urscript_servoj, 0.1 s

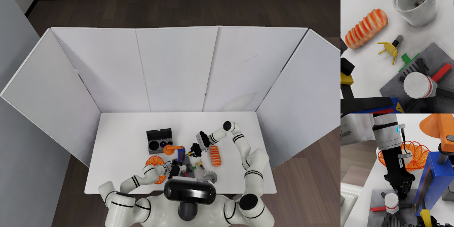R joints 56 97 -112 -41 94 81 -91, 355 -53 130, -17 59 -79, 96 27 0, 12. L joints -16 -107 137 96 155 49 -122, 301 30 32, 35 -44 -83, -82 29 -50, 0. Camera -84 42 1311, 52 3 -85, 2 -100 -2
servoj([0.9852, 1.7002, -1.9495, -0.7220, 1.6452, 1.4166, -1.5945]) # right
rq_move(205) # right
servoj([-0.2773, -1.8714, 2.3892, 1.6788, 2.7005, 0.8563, -2.1241]) # left
rq_move(255) # left

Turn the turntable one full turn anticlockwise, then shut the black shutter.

rq_move(245) # right
servoj([-0.2888, -1.7921, 2.4464, 1.7263, 2.6409, 0.8388, -2.0444]) # left
